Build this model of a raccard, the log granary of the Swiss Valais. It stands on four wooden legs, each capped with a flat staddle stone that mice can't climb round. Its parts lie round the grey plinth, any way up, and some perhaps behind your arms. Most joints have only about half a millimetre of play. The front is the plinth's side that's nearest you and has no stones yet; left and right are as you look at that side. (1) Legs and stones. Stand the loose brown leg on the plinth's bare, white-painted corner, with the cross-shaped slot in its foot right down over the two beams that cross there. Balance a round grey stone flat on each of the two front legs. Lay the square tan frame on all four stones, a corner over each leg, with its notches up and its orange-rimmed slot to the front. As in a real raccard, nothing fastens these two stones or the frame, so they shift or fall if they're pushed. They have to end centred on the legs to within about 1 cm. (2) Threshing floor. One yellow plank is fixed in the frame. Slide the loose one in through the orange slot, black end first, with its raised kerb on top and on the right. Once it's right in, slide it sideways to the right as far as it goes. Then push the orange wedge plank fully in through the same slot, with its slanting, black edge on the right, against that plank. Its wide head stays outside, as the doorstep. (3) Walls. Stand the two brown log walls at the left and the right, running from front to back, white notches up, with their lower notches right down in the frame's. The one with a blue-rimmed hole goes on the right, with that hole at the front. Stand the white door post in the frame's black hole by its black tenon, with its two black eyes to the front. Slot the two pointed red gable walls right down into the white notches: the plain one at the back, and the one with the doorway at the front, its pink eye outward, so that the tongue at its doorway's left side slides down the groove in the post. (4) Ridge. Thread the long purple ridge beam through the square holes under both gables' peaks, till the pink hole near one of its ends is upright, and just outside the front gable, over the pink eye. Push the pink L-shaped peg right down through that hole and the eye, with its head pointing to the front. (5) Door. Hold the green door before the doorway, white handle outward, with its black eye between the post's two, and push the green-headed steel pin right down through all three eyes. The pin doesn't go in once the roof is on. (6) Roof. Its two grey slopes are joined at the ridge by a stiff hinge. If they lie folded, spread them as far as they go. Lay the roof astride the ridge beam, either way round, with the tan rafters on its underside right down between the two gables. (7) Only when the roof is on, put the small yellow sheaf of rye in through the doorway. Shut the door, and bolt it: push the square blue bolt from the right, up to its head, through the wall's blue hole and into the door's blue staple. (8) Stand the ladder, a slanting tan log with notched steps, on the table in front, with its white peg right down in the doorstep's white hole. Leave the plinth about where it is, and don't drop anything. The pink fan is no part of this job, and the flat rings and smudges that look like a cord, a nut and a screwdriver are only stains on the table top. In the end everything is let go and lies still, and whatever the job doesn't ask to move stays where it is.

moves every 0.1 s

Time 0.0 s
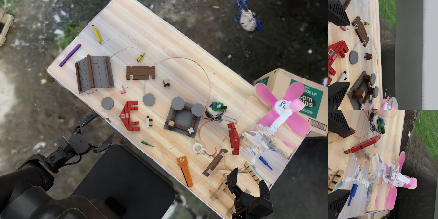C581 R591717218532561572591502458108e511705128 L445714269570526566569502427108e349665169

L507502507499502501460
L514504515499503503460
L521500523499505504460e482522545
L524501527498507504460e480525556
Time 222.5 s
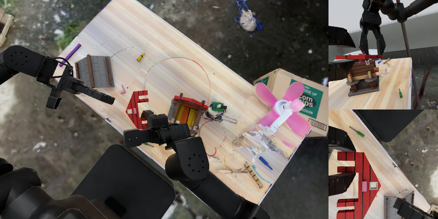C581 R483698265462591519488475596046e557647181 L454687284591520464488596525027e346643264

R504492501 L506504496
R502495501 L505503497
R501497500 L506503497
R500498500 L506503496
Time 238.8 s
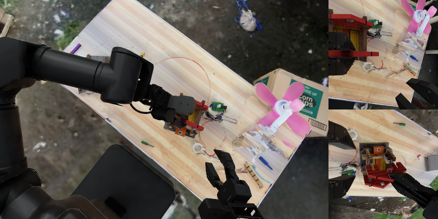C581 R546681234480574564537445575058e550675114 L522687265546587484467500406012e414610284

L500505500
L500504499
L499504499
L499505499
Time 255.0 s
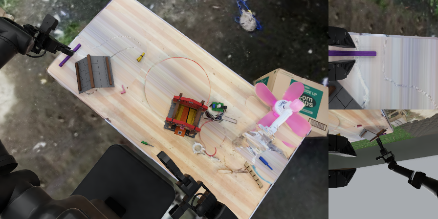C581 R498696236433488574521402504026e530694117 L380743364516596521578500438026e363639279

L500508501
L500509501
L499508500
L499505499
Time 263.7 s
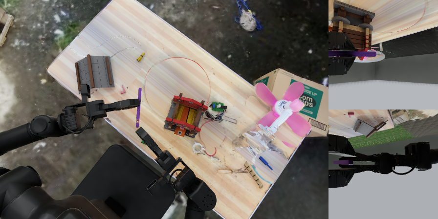C581 R477692259433488574519402502026e521702134 L478693285595520522520402502012e339674231

R495499505
R495499505
R497500503
hold
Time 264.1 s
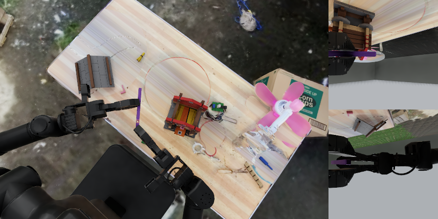C581 R476692260433488573519402502026e520703135 L478693285595520522520402502012e339674231

hold
R500500501500500500474
R500500501500500500474
R500500500500500500483
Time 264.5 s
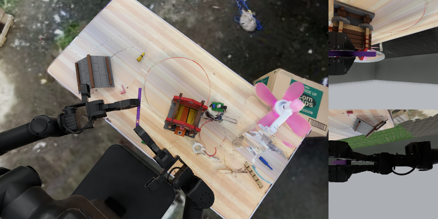C581 R476692260433488573519402502011e520703135 L478693285595520522520402502012e339674231

R500500500500500500489
R500500500500500500489
R500500500500500500489
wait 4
L500500500500500500524
L500500500500500500524
L500500500500500500520
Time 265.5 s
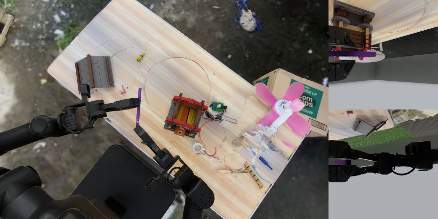C581 R476692260433488573519402502011e520703135 L478693285595520522520402502030e339674231

L500500500500500500507
hold
hold
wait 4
L496499499
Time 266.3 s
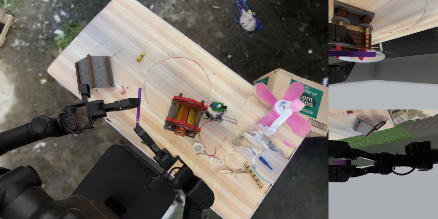C581 R476692260433488573519402502011e520703135 L477693285595520522520402502034e339673230

L491498498
L483497496
L476496495
L476497496
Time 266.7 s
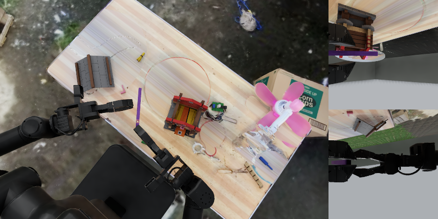C581 R476692260433488573519402502011e520703135 L470691283596520522520402502034e336670224

L479497497
R506498492500501499490 L481497496
R511496485500502499490 L482497496
R518496477499504498490 L486494496503502500500
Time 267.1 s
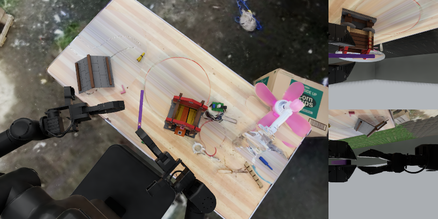C581 R478691256434489575518402501011e520702131 L463689281596520521520402501034e333666217

R521496472499505497490 L490491495506504500500
R517497475500504498490 L492494498506504501500
R517499475500505497490 L500495499507505502500
R520500472499506496490 L508493499510506502500
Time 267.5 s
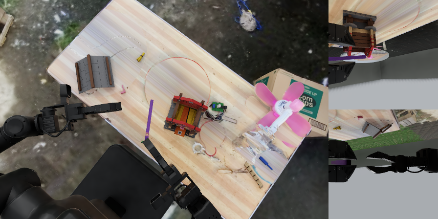C581 R486689246439492579513401500011e521698118 L462687279597520517521403490034e332663218

R521501470499506496490e502483462 L512490498511507501500
R521502470499506497490 L512491498511507501500
R521505470499506496490 L512492499512508501500
R521506470499506496490 L512492499511508501500
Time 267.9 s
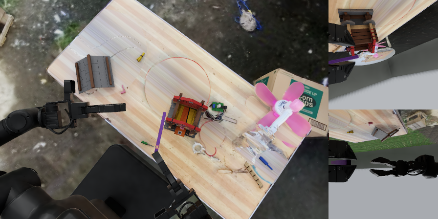C581 R495690235446495584508400499011e520692103 L467683278598519509521406472034e333663226

R519510471499505496490 L511494500511507501500
R518515471499505496490 L512495499512507501500
R518516473499506496490 L512496498511507501500
R518521477499505497490 L513497497513509501500
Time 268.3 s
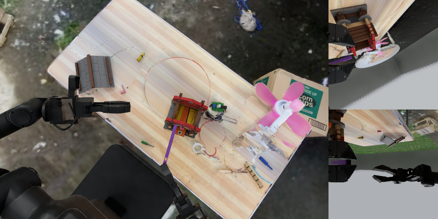C581 R502694225452498588503400499011e516687094 L471681278598520504519412457034e334663233

R517525480499505497490 L515498497515511502500
R514517497499503498490 L517498497516511502500e508486534
R509505512 L517498497516511501500
R505499511 L516500496516511502500
